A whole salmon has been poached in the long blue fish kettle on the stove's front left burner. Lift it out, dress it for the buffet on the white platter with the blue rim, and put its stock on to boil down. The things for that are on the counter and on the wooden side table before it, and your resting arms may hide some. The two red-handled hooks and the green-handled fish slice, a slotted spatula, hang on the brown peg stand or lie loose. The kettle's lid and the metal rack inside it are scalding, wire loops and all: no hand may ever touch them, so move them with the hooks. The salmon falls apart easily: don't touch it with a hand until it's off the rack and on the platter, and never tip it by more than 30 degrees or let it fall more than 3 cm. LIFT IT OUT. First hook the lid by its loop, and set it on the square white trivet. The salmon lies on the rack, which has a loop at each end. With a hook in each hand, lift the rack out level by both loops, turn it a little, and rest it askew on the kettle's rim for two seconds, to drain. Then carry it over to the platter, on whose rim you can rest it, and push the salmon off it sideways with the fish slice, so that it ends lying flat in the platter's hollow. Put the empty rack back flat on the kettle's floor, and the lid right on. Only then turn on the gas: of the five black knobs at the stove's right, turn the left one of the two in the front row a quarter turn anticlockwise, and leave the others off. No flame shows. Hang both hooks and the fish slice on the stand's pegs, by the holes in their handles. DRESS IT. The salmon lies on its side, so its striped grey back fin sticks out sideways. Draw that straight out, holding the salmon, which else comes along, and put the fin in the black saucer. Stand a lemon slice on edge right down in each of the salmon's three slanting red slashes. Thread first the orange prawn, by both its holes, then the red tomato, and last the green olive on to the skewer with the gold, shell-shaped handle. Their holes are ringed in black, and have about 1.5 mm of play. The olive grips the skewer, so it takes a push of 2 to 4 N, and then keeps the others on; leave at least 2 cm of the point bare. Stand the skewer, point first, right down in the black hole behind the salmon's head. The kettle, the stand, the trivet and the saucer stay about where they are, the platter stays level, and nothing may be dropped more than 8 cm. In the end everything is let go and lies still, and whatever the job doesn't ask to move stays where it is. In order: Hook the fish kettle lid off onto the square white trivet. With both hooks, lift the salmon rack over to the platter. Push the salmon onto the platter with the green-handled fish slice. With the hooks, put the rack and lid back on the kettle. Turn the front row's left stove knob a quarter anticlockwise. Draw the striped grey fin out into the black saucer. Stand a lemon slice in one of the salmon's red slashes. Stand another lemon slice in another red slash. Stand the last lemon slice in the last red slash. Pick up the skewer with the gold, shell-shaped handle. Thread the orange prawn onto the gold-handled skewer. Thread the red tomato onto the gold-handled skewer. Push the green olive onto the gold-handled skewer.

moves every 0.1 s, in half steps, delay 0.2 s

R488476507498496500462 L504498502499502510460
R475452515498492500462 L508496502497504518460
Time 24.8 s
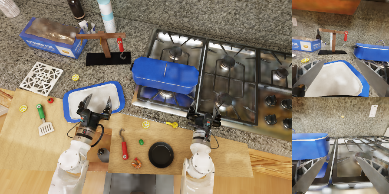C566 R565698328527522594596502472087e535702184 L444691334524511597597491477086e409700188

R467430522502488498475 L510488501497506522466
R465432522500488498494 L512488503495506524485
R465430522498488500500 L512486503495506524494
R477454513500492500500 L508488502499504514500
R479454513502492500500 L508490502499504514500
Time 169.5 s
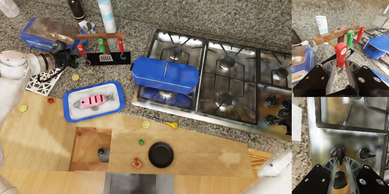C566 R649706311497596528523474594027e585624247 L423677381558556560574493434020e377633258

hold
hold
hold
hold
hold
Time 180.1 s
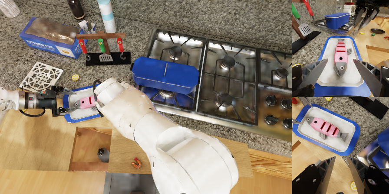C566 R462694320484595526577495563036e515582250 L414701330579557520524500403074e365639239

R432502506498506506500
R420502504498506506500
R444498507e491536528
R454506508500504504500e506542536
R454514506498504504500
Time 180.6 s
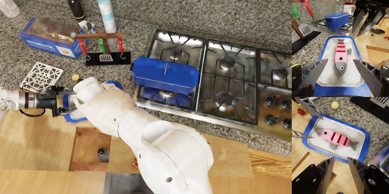C566 R445695322484595527581497559036e509589256 L414700330579557520524500403074e365639240

R456516500498504504500
R466510504e499538524
R472508505e510542530
R478506501
R488508501
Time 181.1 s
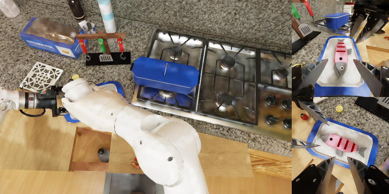C566 R436697323483595528582498557036e508598262 L414700330579557520524500403074e365639240

R496512502e515528521
R498516502e523536525
R498516498
R498516498
R500512500e515528515
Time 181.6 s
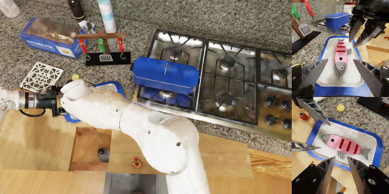C566 R434700323483595527582499557036e510605267 L414700330579557520524500403074e365639240

R500508500e515524515
R496504496
hold
hold
hold
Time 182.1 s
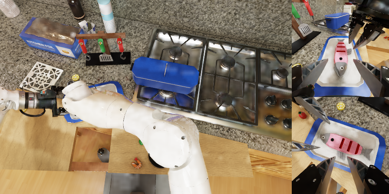C566 R434702323482595527582499557036e512609269 L414700330579557520524500403074e366639240

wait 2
R502506500498502500500 L506506502
R502512500496502498500 L512512503
R502520500494500496500 L518522501
R502522502494500496500e501540514 L520526501
R502514502e509538516 L514518499
R498510500 L510514499
R500508502 L508516502
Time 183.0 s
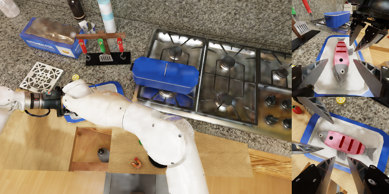C566 R434706323485596524583499556036e511614271 L417704331579557520525500403074e366640241

R500510504 L510518499
R500506504e502520506 L506510500
R500508502e502524506 L502510500
R498510502 L500512500
R498508502 L498514500
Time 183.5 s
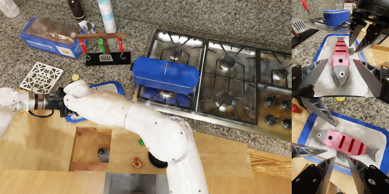C566 R434708323484596523583500556036e512618272 L420707332579557520524500403074e367641242

R498506502 L498512500
R500508502 L498512500
R500506502498500500480 L498508500500500500477
R500502500498500500480e500512502 L498504500500500500477
R500500500500500500488 L498500500500500500487
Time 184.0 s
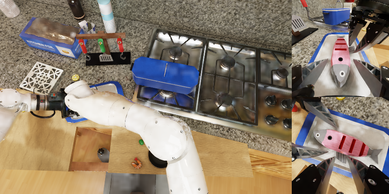C566 R433710324484596523583500556032e512620273 L420710332580557520524500403069e367641242

R500500500500500500495 L498502498500500500495
R500500500500500500495 L498502498500500500495
L498502498500500500495
R500500500500500500506 L498502498500500500505
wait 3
R502500496500500500490
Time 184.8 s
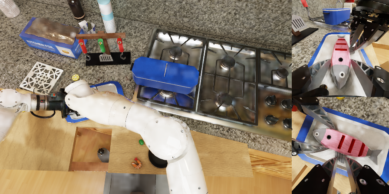C566 R433710324484596523583500556020e512621273 L420710332580557520524500403056e367641243

R504500492
R505500486500500498504
R505500482
R503500478
R501502474e518508505
R499488476e518504505
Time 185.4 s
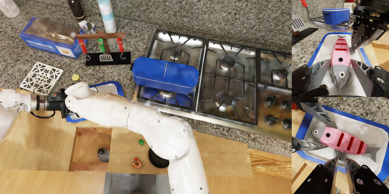C566 R435710322485596524583499555015e514620273 L420710332580557520524500403056e367641242

R495474478
R499468488
R502470494
R502484496
R500494498e506506502
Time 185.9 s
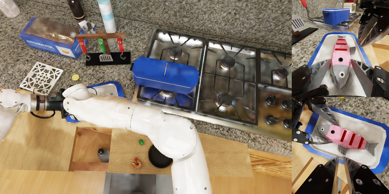C566 R435706318485596523583500556014e516619273 L420710332580557520524500403056e367641242

Re506508504
hold
hold
hold
R498502508500504500523
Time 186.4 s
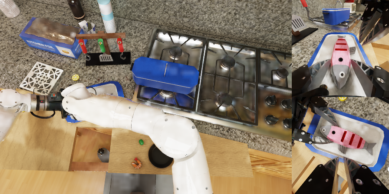C566 R435704317485596523583500556014e517619273 L420710332580557520524500403056e367641242

R495506516500508500523
R491512520498510500513
R489516523498510498500
R495512516498508498500e482532501
R496512508e496534504
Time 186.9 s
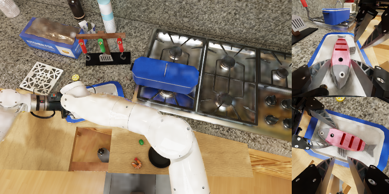C566 R433705320486596523585500552036e514621273 L420710332580557520524500403056e367641242

R496516506
R496512504
R496510502
R498512502
R498516502
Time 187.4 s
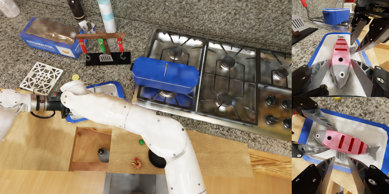C566 R433708322487597523587500550036e511627273 L420710332580557520524500403056e367641242

R498514502e500522502
R498514502e500522502
R498508502500502502481
R498502502500502502481
R498500498500500500490
